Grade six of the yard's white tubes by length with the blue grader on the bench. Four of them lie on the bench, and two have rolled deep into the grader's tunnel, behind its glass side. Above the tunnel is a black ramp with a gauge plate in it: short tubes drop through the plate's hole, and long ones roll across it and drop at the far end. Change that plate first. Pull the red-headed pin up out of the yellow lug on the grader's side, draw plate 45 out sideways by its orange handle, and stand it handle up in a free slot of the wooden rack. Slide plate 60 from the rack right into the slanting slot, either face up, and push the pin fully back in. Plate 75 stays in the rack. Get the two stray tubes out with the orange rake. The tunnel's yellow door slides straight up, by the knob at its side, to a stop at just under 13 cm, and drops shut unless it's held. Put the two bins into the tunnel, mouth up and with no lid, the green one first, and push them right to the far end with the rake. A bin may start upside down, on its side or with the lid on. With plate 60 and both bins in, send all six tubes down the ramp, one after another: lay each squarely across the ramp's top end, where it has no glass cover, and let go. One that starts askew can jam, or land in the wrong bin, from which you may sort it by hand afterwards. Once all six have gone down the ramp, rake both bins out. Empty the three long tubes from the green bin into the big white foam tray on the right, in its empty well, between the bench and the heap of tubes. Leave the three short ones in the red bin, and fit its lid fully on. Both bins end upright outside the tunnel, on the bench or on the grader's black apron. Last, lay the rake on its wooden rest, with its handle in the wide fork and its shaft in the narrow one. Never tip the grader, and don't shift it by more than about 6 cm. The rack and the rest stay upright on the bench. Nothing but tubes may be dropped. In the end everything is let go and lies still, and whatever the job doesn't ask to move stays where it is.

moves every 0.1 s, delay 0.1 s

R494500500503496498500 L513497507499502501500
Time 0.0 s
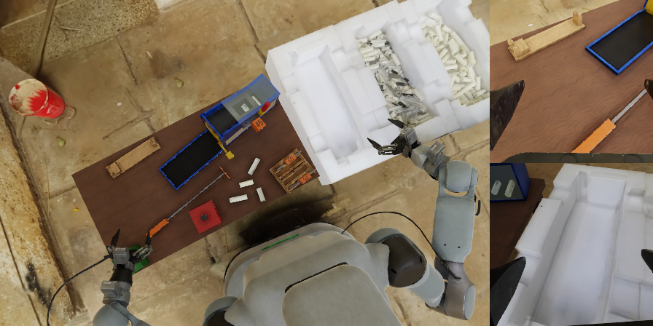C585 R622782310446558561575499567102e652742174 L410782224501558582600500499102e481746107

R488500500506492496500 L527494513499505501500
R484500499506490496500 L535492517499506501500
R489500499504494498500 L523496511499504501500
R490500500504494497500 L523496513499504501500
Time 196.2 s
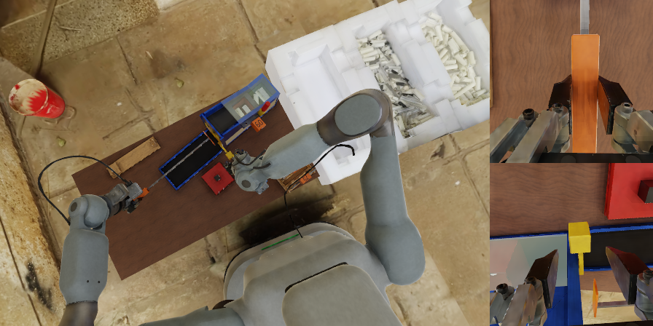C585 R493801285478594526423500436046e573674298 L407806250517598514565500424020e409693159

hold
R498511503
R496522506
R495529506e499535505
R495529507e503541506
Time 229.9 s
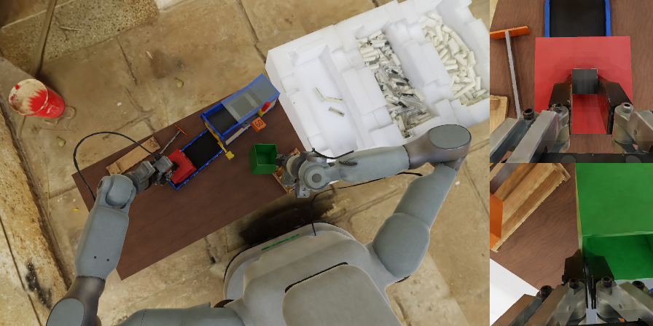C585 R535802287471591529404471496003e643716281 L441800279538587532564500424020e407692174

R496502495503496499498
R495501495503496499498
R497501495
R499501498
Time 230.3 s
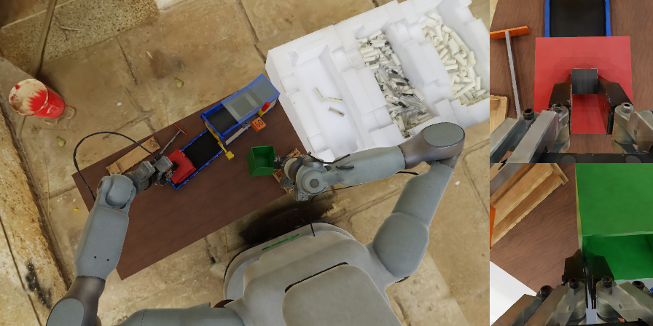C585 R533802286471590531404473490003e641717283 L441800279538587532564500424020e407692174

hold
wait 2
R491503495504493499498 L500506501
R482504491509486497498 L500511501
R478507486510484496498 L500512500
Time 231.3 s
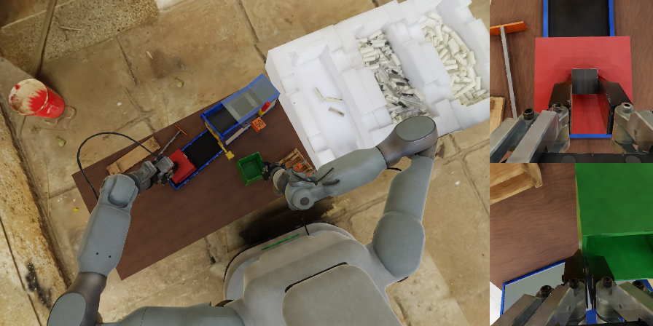C585 R521805281466585540411484457003e626723289 L441805279538587532564500423020e407694176

R481513493510484495498 L500504499
R482513496511484495498 L500504498
R482514496510485496498 L500504498
R491516498506491497498 L500504498
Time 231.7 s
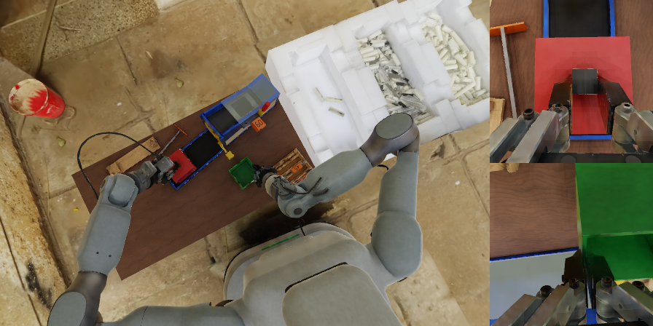C585 R512809278461581544423497437003e616725292 L441805279539586533564500423020e407694176

R498516500502497499498 L500504498
R502514500 L500504498
R501511499 L500504498
R500506499499500500528 L500504498
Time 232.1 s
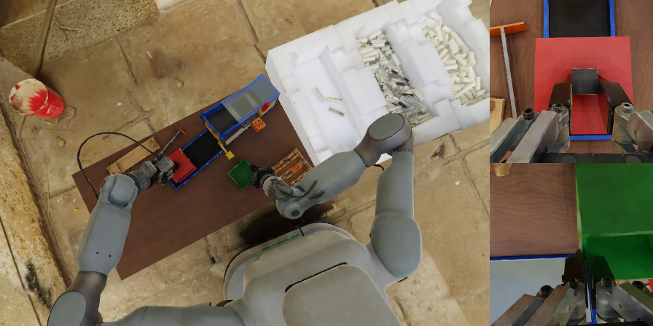C585 R511815278460580545426500432003e613727292 L441805279539586533564500423020e407694176

R499503499499500500528 L500504498
R500501499500500500522 L500504498
R500501500500500500506 L500504498
L500504498
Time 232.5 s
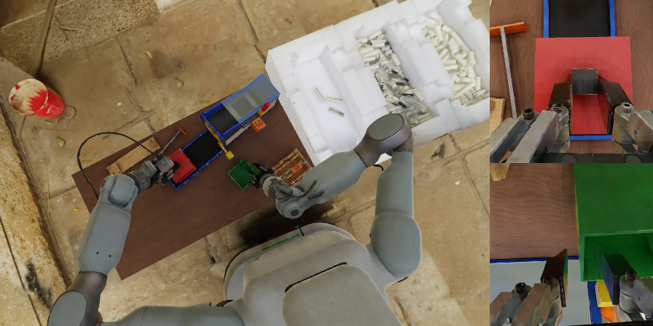C585 R511816278459580544426500432029e613727292 L441805279539586533564500423020e407694176

L500504498
L500504498
R501488499 L500504498
R501478499 L500504498
R499473501 L500504498
R499484500 L500504498
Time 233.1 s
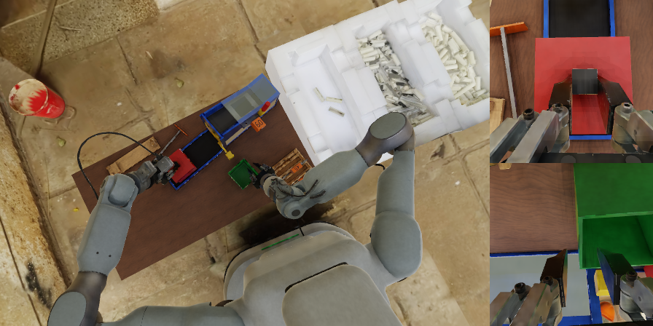C585 R511811278460580544426500432029e614725292 L441805279539586533564500423020e407694176

R500487500 L500504498
R501487500 L500504498
R500486501e498490505 L500504498
R500488501e497490505 L500504498
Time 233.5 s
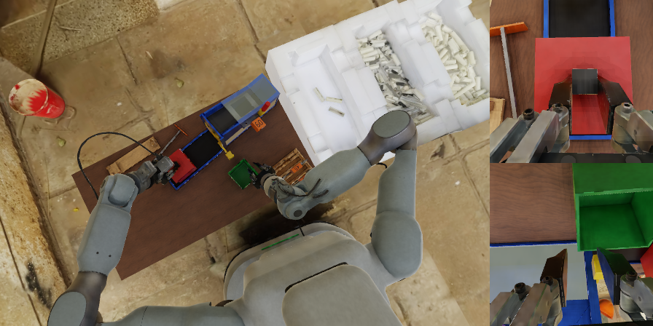C585 R511805278459580544426500432029e614723293 L441805279539586533564500423020e407694176

R500491500 L500504498
R500493499 L500504498
R500493499 L500504498
R499493500 L500504498
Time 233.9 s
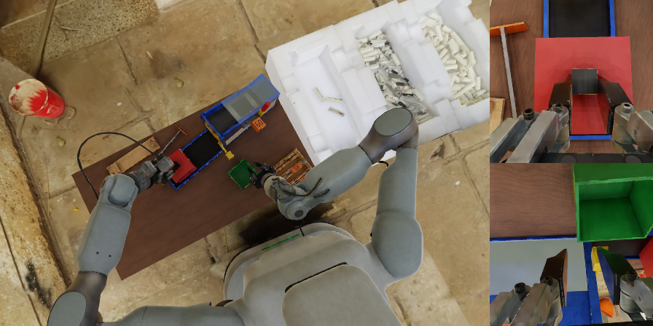C585 R511802278459580544426500432029e613720294 L441805279539586533564500423020e407694176

R500493500 L500504498
R500494501e495490505 L500504498
R500496501e495491504 L500504498
L500504498
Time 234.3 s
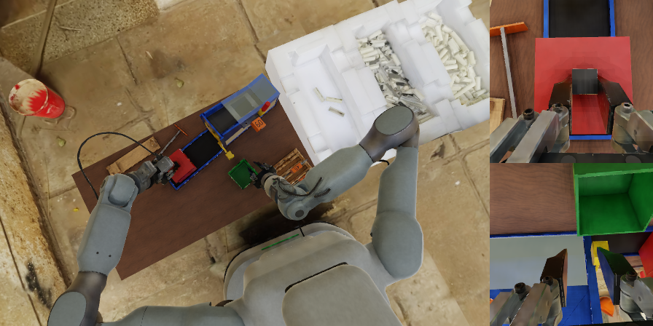C585 R511800278460580544426500433029e613718295 L441805279539586533564500423020e407694176

L500504498
L500504498
L500504498
L500504498
L500504498
L500504498
L500504498
L500504498
L500504498
L500504498
L500504498
L500502499
L500500500
L500500500500500500527
L500501500500500500527
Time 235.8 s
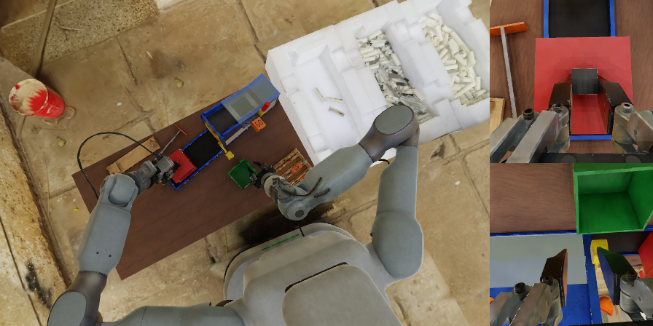C585 R511800278459580544426500432029e612717296 L441805279538586532564500423021e407694177

L500501500500500500523
L500501499500500500507
hold
hold
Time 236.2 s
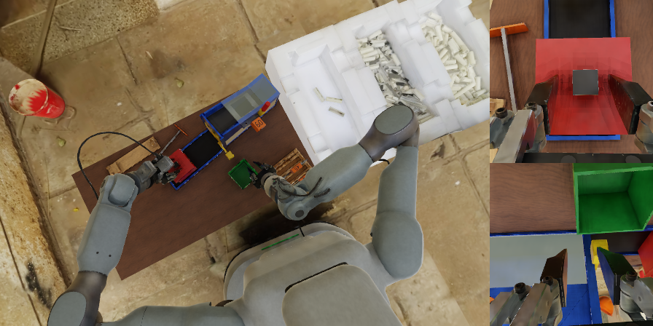C585 R511800278459580544426500432029e612717296 L441805280539586533564500423045e407694176

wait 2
L489482491
L478463483499499501500
L469475485498498504500
L471497489496498506500
L470512486493497506500
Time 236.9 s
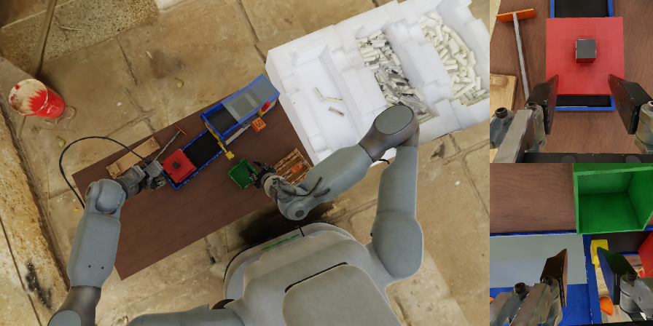C585 R511800278459580544426500432029e612717296 L432797274535589531565500424045e408691169

L478508491496498504500e500505499
L478508492496498505500e500506500
L473510489494498506500
L467512487493497507500
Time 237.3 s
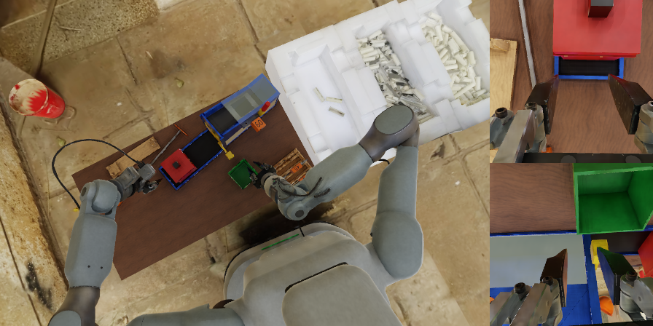C585 R511800278459580544426500432029e612717296 L422801269527593524567500426045e408692168

L478508492495498504500
L478507491496498504500
L471509489495497505500
L467511486494496506500
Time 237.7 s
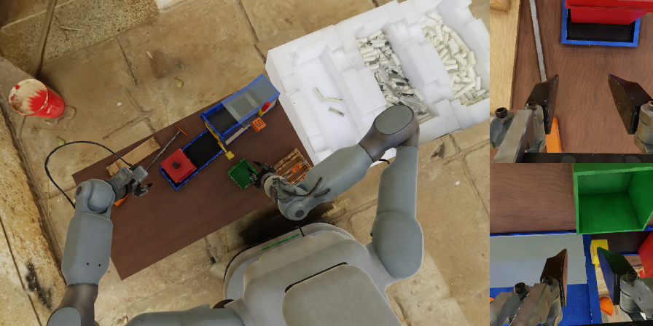C585 R511800278459580544426500432029e612717296 L412805264520596518569499428045e407692170

L477507491496498504500
L478506491496498504500e500505501
L471507489495497506500e500506502
L469508489495497506500
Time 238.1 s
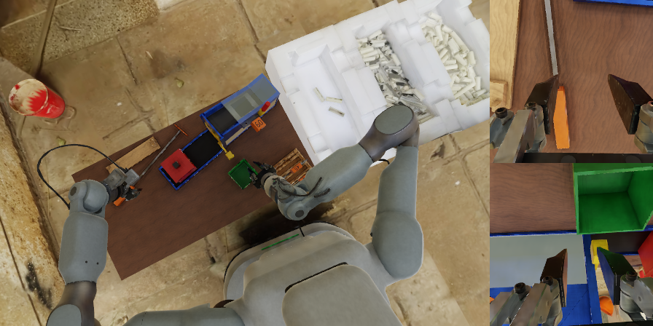C585 R511800278459580544426500432029e612717296 L401809259512599512572500431045e407693171

L478506492497498504500
L483508493497498503500
L484511493497498502500
L485510494497498502500
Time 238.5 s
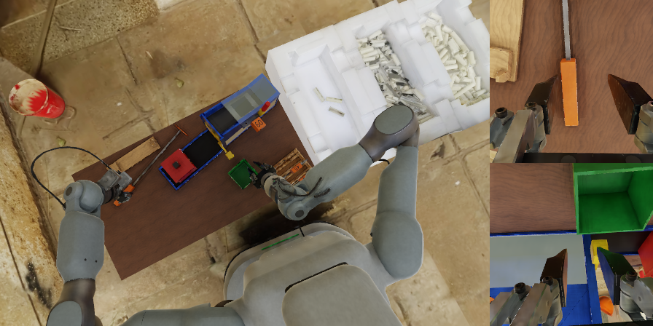C585 R511800278459580544426500432029e612717296 L392812256506600507574501433045e407694172

L488508495498499502500
L490507497498499502500
L492506498
L493504498
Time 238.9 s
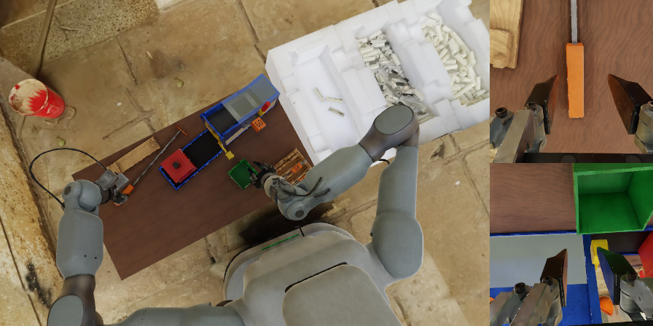C585 R511800278459580544426500432029e612717296 L388815254504600505575500434045e407695175

L495504498499499501500
L495504498
L496504499
L495503499499500501500
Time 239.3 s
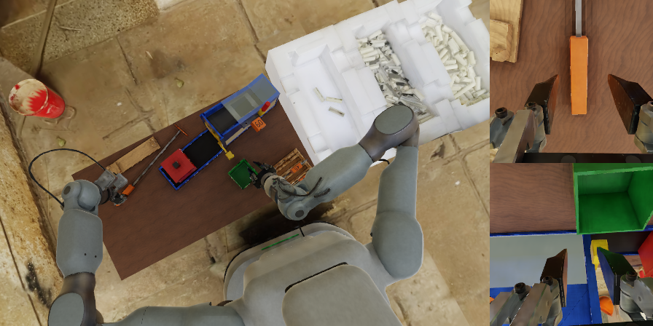C585 R511800278459580544426500432029e612717296 L386816253503600504576500435045e407695176

L497502499
hold
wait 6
L500510500
L500519500
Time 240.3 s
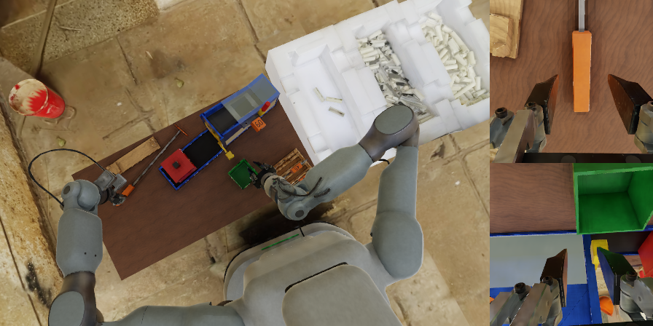C585 R511800278459580544426500432029e612717296 L384817252502600503576501435045e407696177

L500523499
L499523499
L499523499
L500522499
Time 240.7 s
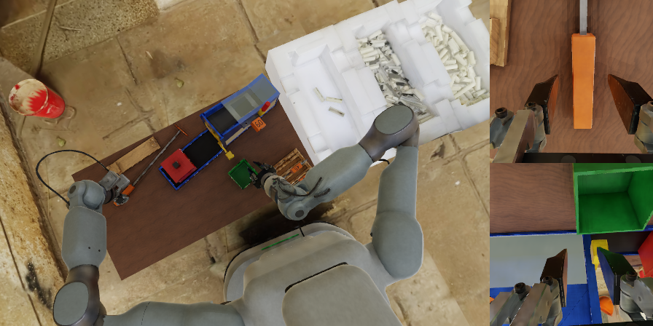C585 R511800278459580544426500432029e612717296 L384826252502600503575500434045e408699180

L500513500500499500460
L499504500500499500460
L499499502500499500466
L500499502500500500481
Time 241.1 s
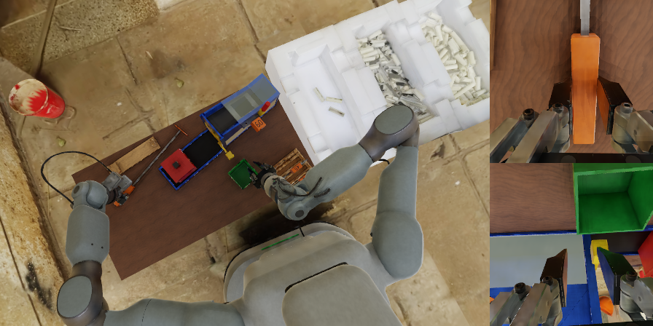C585 R511800278459580544426500432029e612717296 L384831252502600502576500435020e408701182

L500499502500500500481
L500499502500500500481
L500486502
L500473502
L495472517501504499490
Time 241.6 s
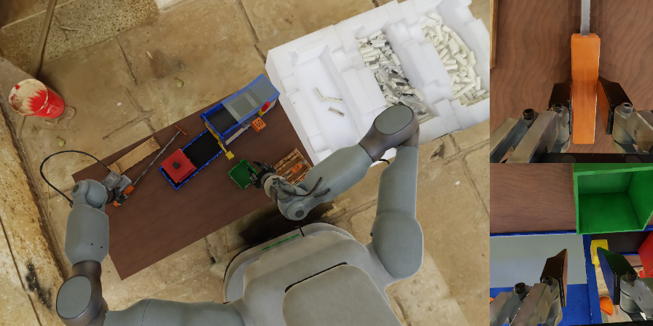C585 R511800278459580544426500432029e612717296 L384828252502600501576499435020e408700183

L492479529500509499490e502502520
L490484531499508500490e503505525
L489487531500507501490
L488490531500509502490
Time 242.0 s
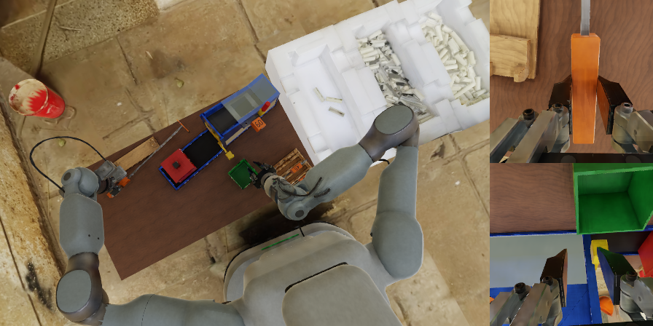C585 R511800278459580544426500432029e612717296 L382820261503600499569498427020e409700188

L489490531501508502490
L492493520501505501490
L492498515500503500490
L493501515500503500490
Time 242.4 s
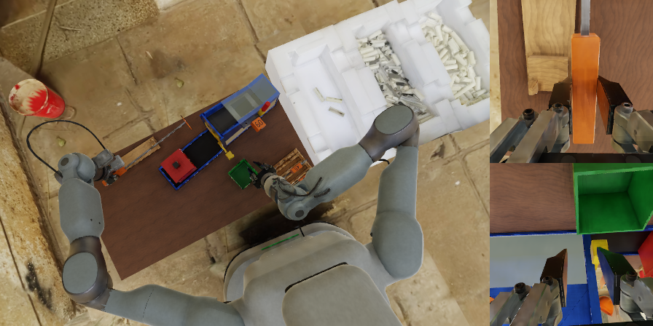C585 R511800278459580544426500432029e612717296 L379818271501600499561499421020e411700198

L495502515
L495502510501501500490
L496501509
L497501509501501500490
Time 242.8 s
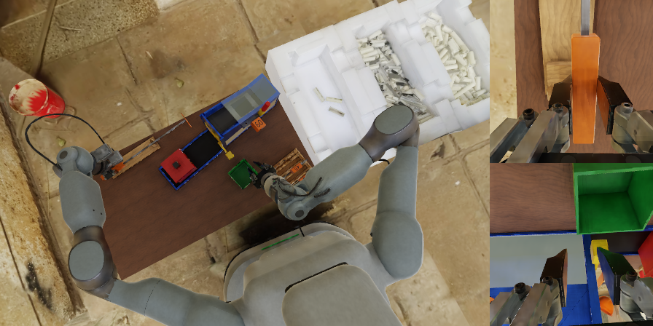C585 R511800278459580544426500432029e612717296 L377819275501600500558499419020e413702204

L499500508
L499500507501501500490
L499500507
L499500507500501500490
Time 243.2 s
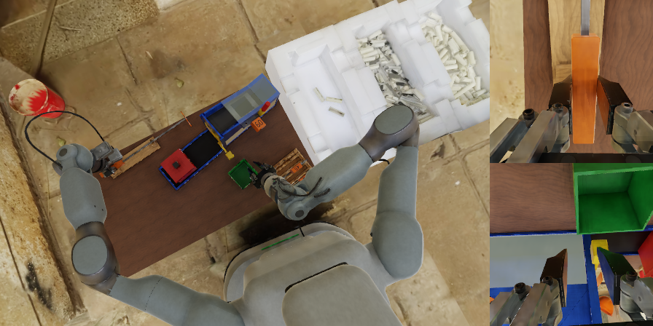C585 R511800278459580544426500432029e612717296 L376820278500600500557500418020e414703207

L499500506
L499499504
hold
hold
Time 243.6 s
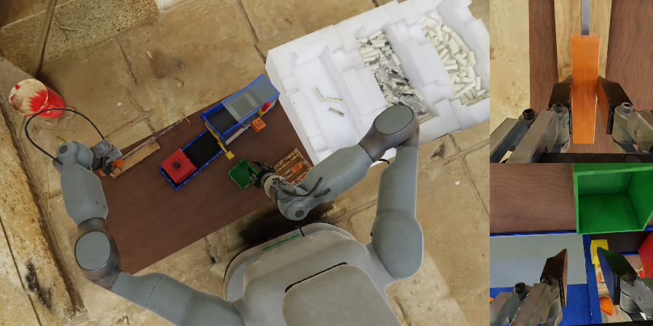C585 R511800278459580544426500432029e612717296 L376820279500600500556500417020e415704209

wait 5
L499507499
L498514497
L498517496
L499514498
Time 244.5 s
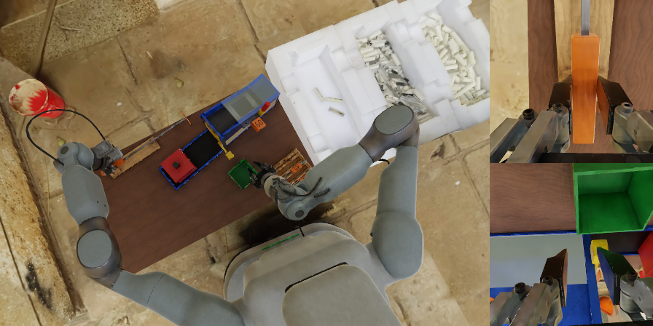C585 R511800278459580544426500432029e612717296 L376823279501600500556500417020e416706210

L499507500501500500525
L499503499500500500525
L499501498500500500521
L500502499500500500507
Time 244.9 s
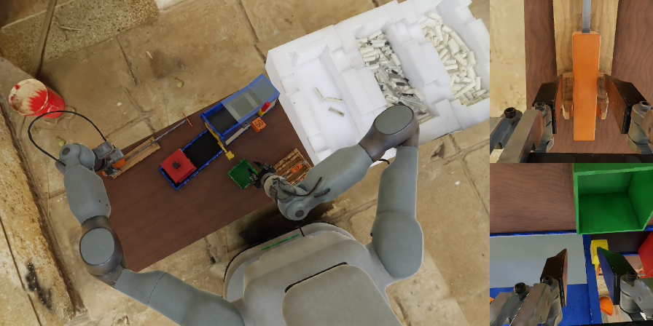C585 R511800278459580544426500432029e612717296 L375825279501600501556500417040e416708210

L500502499
L500502498
L500502498
L500502498
L499480497
L499458496
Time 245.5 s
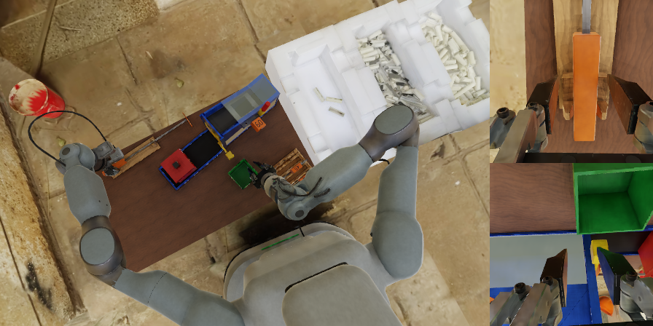C585 R511800278459580544426500432029e612717296 L376824279501600500556500417043e416706209

L497445494
L499447490
L499470492
L501491498e498500493
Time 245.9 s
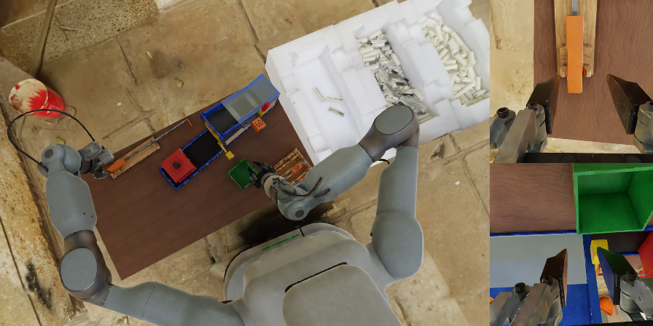C585 R511800278459580544426500432029e612717296 L374805276501600501557500418043e412697201

L503502499e500505498
L502501499
hold
L500501498
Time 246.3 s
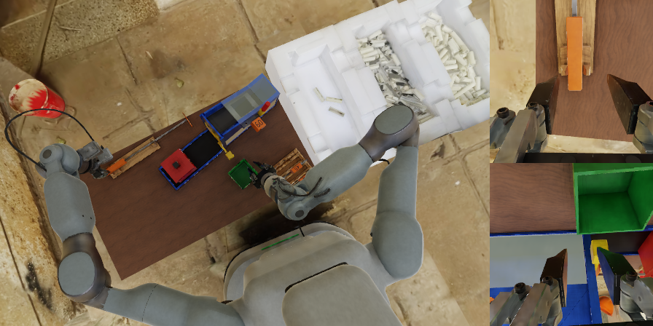C585 R511800278459580544426500432029e612717296 L374804276501600501556500417043e411696199

L500501498
L500501498
hold
hold
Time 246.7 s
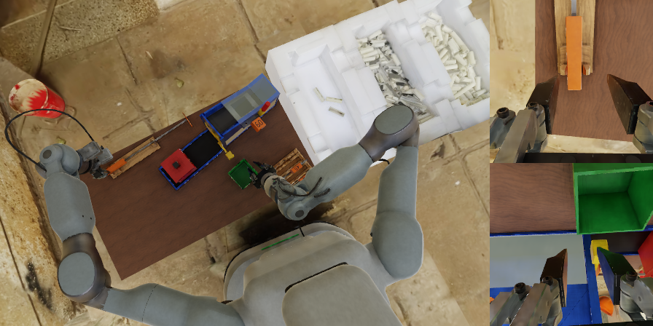C585 R511800278459580544426500432029e612717296 L374804276501600501556500417043e411696199

hold
hold
hold
hold
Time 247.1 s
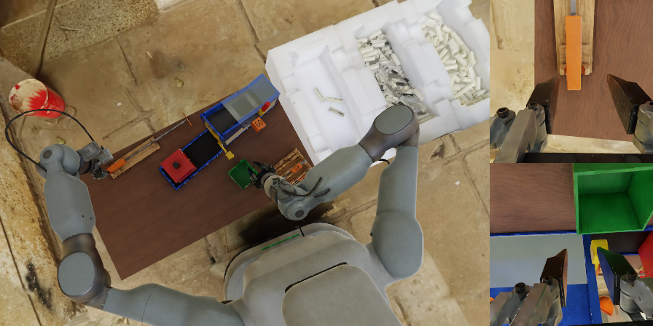C585 R511800278459580544426500432029e612717296 L374804276501600501556500417043e411696199

hold
hold
hold
hold
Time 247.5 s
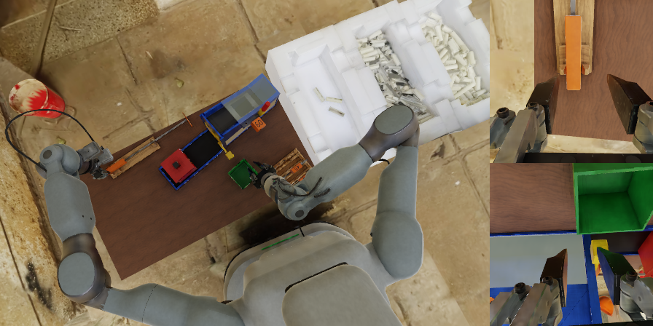C585 R511800278459580544426500432029e612717296 L374804276501600501556500417043e411696199

done
